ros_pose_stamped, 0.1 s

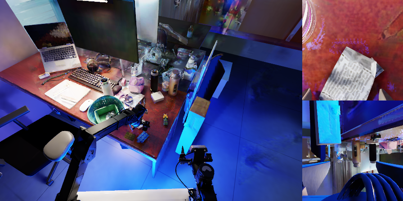R 238 -301 88, 96 1 -27, 0 100 4, 88. L 434 -14 16, 36 -15 -92, -40 -92 -1, 69. Camera -58 -69 839, 65 -3 -76, -3 -100 1
right_pose: {position: {x: 0.2382, y: -0.3013, z: 0.0881}, orientation: {x: 0.012, y: 0.796, z: 0.014, w: 0.605}}
right_gripper: {position: 0.0877}
left_pose: {position: {x: 0.4336, y: -0.0139, z: 0.0163}, orientation: {x: 0.959, y: -0.203, z: 0.193, w: 0.037}}
left_gripper: {position: 0.0693}

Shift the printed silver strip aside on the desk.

right_gripper: {position: 0.0878}
left_pose: {position: {x: 0.4355, y: -0.0137, z: 0.0128}, orientation: {x: 0.959, y: -0.203, z: 0.193, w: 0.038}}
left_gripper: {position: 0.0700}
